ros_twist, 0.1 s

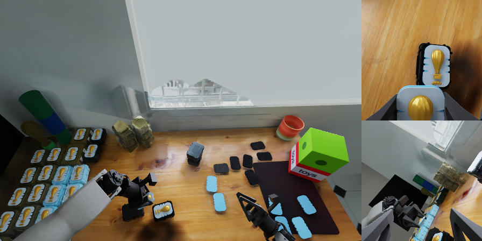R 385 -170 172, 66 69 29, 51 -13 -85, 64. L 401 198 125, 1 -51 -86, -93 -33 18, 49. Base. Camera 161 59 901, 65 0 -76, 0 -100 -1

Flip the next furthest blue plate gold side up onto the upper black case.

right_twist: {linear: {x: 0.000, y: 0.000, z: 0.000}, angular: {x: 0.00, y: 0.00, z: 0.00}}
right_gripper: {position: 0.066}
left_twist: {linear: {x: -0.042, y: 0.106, z: -0.027}, angular: {x: 0.29, y: -0.06, z: -0.06}}
left_gripper: {position: 0.008}
cmd_vel: {linear: {x: 0.000, y: 0.000}, angular: {z: 0.00}}
